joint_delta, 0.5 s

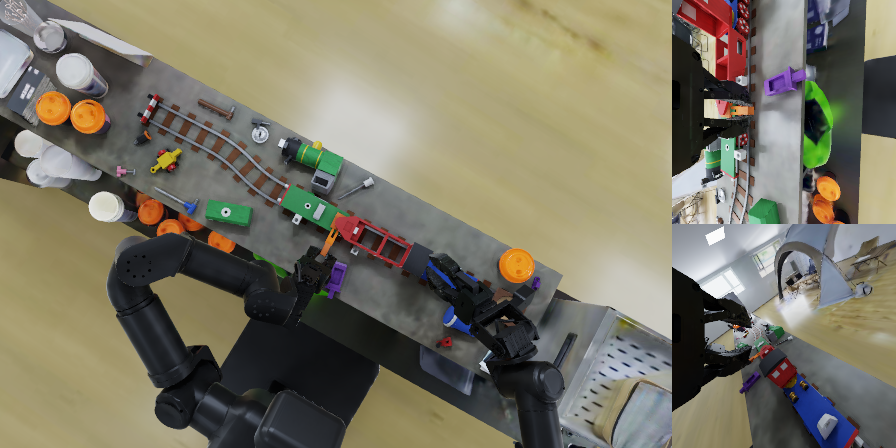R joints -121 -61 119 -101 144 21 -39, 501 -79 238, 22 80 -56, -62 -33 -71, 37. L joints 50 131 45 -141 -23 10 -65, 396 145 62, 44 4 -90, -8 100 0, 16. Camera 389 102 1438, 6 4 -100, 52 -85 0

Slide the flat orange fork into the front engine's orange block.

R500500500500500500500501 L502505501512503491504484
